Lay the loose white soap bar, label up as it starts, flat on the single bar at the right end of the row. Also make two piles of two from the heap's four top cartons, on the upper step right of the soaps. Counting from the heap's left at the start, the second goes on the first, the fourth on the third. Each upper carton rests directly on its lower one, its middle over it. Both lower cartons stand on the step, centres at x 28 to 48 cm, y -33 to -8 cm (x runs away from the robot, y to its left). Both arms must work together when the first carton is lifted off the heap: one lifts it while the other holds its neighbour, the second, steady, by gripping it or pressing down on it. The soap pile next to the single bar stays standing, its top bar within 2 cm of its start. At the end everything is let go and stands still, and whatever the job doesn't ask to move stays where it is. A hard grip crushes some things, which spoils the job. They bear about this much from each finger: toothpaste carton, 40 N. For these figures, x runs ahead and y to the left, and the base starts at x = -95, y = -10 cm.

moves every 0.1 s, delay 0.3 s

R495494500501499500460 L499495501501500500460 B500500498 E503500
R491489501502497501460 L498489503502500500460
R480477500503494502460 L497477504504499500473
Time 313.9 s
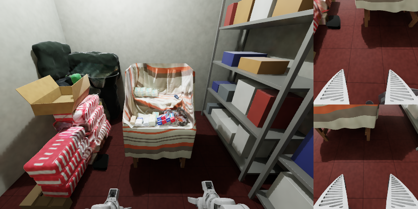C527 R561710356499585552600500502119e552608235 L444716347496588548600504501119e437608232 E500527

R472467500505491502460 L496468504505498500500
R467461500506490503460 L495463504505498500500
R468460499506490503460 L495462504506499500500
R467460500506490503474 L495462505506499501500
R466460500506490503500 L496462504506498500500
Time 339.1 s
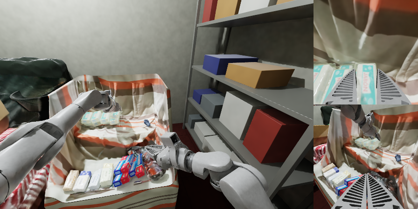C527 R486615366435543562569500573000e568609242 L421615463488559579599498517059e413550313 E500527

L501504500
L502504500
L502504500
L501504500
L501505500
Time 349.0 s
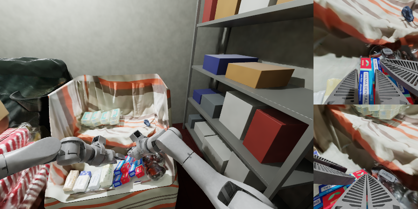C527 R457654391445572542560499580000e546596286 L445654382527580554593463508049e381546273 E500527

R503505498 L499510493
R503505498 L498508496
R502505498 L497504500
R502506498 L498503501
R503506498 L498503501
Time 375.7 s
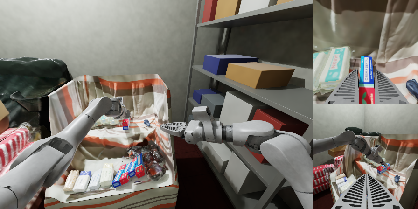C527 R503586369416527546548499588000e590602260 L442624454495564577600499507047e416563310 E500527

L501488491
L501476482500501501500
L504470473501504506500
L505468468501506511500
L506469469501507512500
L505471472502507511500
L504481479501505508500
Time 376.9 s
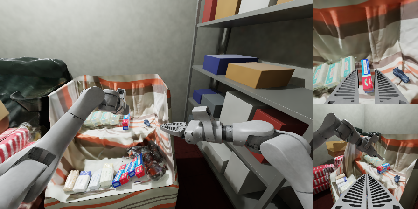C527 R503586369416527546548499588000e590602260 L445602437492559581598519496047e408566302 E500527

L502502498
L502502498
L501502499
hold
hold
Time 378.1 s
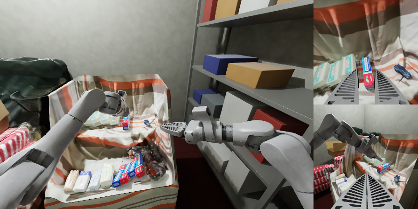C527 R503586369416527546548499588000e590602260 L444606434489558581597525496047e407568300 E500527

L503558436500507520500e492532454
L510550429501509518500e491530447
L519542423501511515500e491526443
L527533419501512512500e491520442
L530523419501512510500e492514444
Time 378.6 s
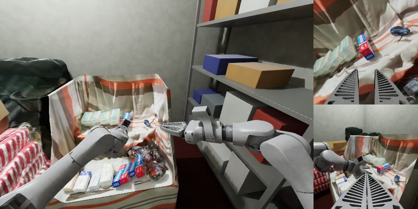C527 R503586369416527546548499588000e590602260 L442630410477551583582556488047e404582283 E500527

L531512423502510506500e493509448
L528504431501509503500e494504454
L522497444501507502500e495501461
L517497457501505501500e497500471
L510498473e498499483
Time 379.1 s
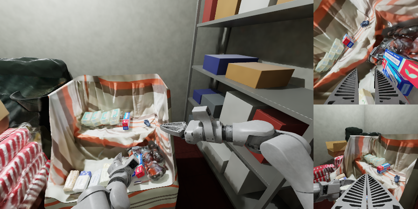C527 R503586369416527546548499588000e590602260 L456641372485543589567571477047e401590257 E500527

L504498489e499499493
L500497499
L500497501
L500497501
L499497501
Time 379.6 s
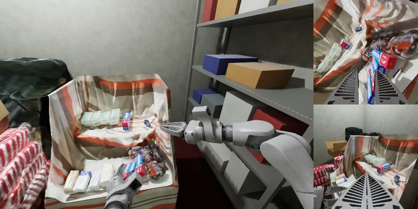C527 R503586369416527546548499588000e590602260 L462640357490542590564572474047e399590247 E500527

L499498501
L499498501
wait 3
L503504499500501501500
L506510497500502503500
L505510498500502503500
L504508500500501503500e508507496
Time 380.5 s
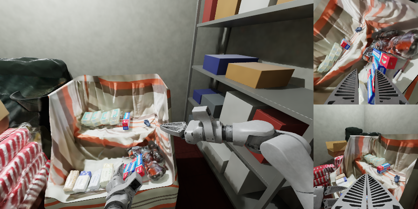C527 R503586369416527546548499588000e590602260 L462640357490542590564572474047e399590246 E500527

L505510499500502504500e511509494
L507515493498502503500
L505514495498501503500
L505513498499501504500
L504511500500501503500
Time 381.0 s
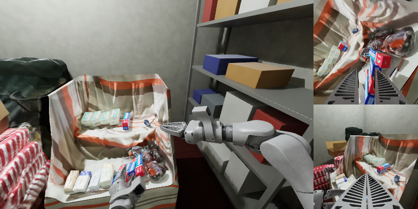C527 R503586369416527546548499588000e590602260 L465643356490540591559576472047e402593246 E500527

L502508504500501502500
L502507507e507506499
L503506508500500501500e508506499
L504509503499500501500
L502506505
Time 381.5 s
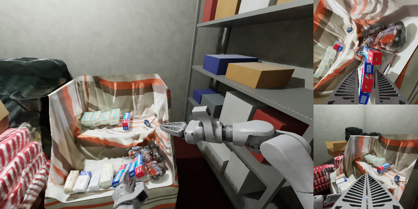C527 R503586369416527546548499588000e590602260 L466649356490541591554579470047e404594247 E500527

L500504506
L501503506
L502503506
L502503506
L502503505
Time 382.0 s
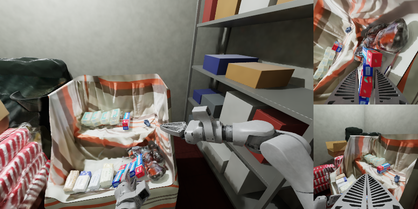C527 R503586369416527546548499588000e590602260 L467651358490541591553580470047e406596248 E500527

L502503503
L502504503
L502504503
L503503503
L503503503
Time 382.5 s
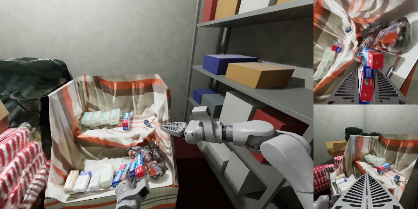C527 R503586369416527546548499588000e590602260 L467652360489540591552580470047e407596249 E500527

L502503502e503502497
L502504502e502502497
L502504501
L501503502
L501502503
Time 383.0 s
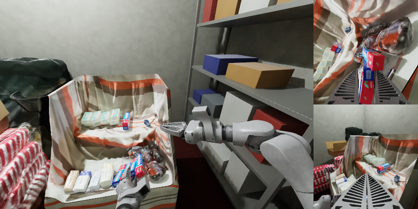C527 R503586369416527546548499588000e590602260 L467652362490541591553580470047e407596250 E500527

L501502503
L501502503
L502502503
L502502504
L502502503
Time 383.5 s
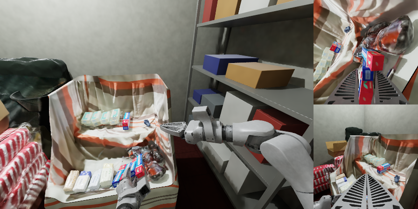C527 R503586369416527546548499588000e590602260 L467653363490541591552580470047e407597250 E500527

L502502502
L502502501
L502501500
L502501500
L502502500
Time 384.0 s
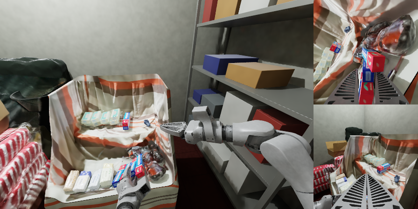C527 R503586369416527546548499588000e590602260 L467654364490541591553580470047e408597251 E500527

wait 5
L500500500500500500495
L500500500500500500495
L500500500500500500491
L500500500500500500491
L500500500500500500491
L500500500500500500491
L500500500500500500491
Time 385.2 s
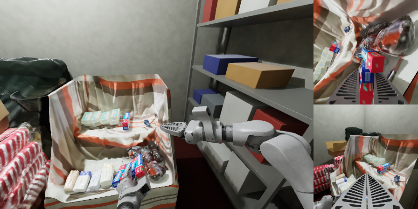C527 R503586369416527546548499588000e590602260 L467654364490541591553579470036e408597251 E500527

L500500500500500500495
L500500500500500500495
L496492502500500500495
L492485503500500500506
L486476506
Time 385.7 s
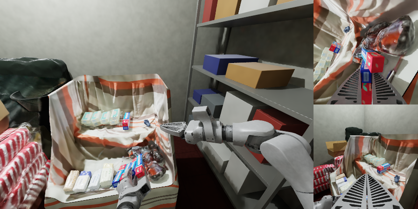C527 R503586369416527546548499588000e590602260 L467654364490541591553579470029e408597251 E500527

L484472507
L487464514502499496500
L490457520504498492500
L495453523506497488500
L500452525507496485500
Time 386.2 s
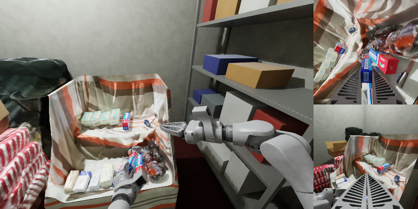C527 R503586369416527546548499588000e590602260 L463644367491541591555578470029e404594252 E500527

L504458523506496485500
L505463521505497486500
L504473515503498490500
L502481509503499494500
L501491504
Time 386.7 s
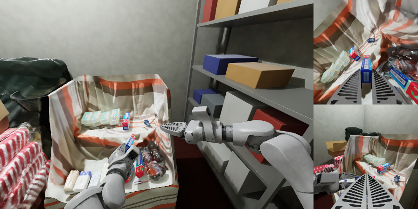C527 R503586369416527546548499588000e590602260 L460622379493534594572566481029e403593251 E500527

L501496501
hold
hold
L500500502e502501501
L500501508500499498500e504503503
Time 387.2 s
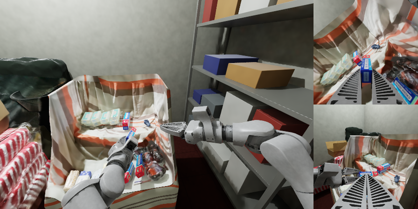C527 R503586369416527546548499588000e590602260 L461615383494532595577561484029e405595251 E500527

L497502518502498496500e507504506
L497503528503497495500e509506508
L498507534503497493500e513507511
L497506540504496491500e515508513
L496507544505496490500e517508515
L496508547505496489500e519508517
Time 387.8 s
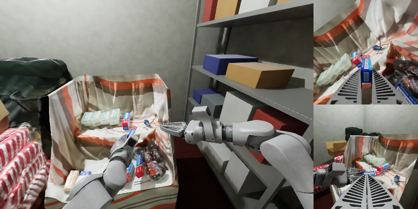C527 R503586369416527546548499588000e590602260 L461617391494530595582557487029e408596254 E500527

L495508547506495488500e521507519
L496508547506495487500e523507520
L496508545506496487500e524505521
L499507542506496487500e524504522
L501507538506496487500e524502523
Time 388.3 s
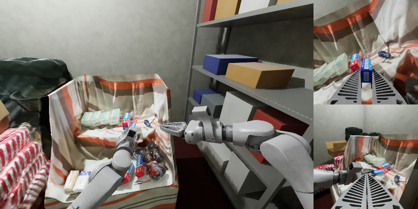C527 R503586369416527546548499588000e590602260 L459622413492524597591540498029e417600262 E500527

L503506535506497487500e524501522
L504506530505497488500e523500521
L506505525505497490500e521498519
L508503520505498491500e519498517
L508503516504499492500e516497514
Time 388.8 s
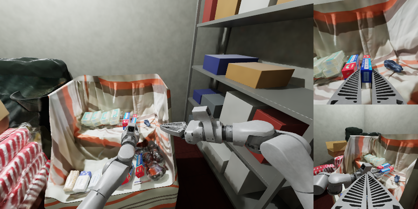C527 R503586369416527546548499588000e590602260 L458627432490516598598519507029e428602272 E500527

L507502512503499493500e514497512
L505501508502499495500e510498509
L504500505501499497500e506498506
L501499503e503499503
hold
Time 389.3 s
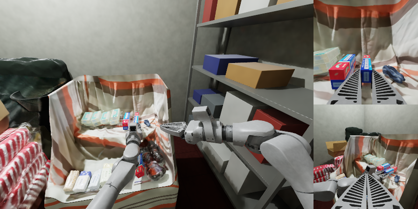C527 R503586369416527546548499588000e590602260 L461630440489511599599504511029e437601279 E500527

hold
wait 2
L499501500
L499502500
L500502500
L500502500
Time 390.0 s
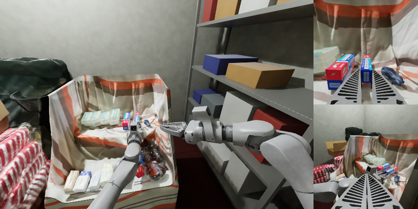C527 R503586369416527546548499588000e590602260 L462630441489511599599502511029e438600280 E500527

L500502500
L500502501
L501502501501500500500
L501501500
L501502500
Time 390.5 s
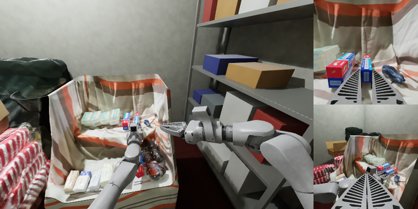C527 R503586369416527546548499588000e590602260 L462631441488511599599502511029e438600280 E500527

L502502500
L502502501
L502501501
hold
L502500500
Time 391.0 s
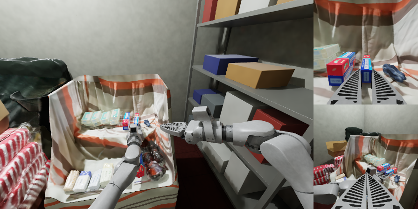C527 R503586369416527546548499588000e590602260 L461632441488511599599501512029e439600281 E500527

L502500500
L502500500
hold
L501500500501501501514
L501500500501501501513
L500501500500500500508
hold
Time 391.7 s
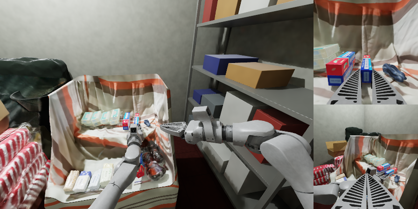C527 R503586369416527546548499588000e590602260 L461633441488510599599502511031e439600281 E500527

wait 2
L500488490
L501476481499500499500
L501470471494500495500
L501468466489501492500
L504464463487502490500
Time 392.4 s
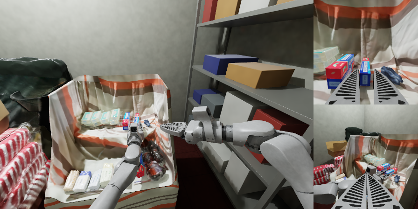C527 R503586369416527546548499588000e590602260 L463628440489509599599501511040e438601278 E500527

L505462462486502488500
L507464466487502489500
L508467471489502490500
L506475481492501493500
L506482488496501496500
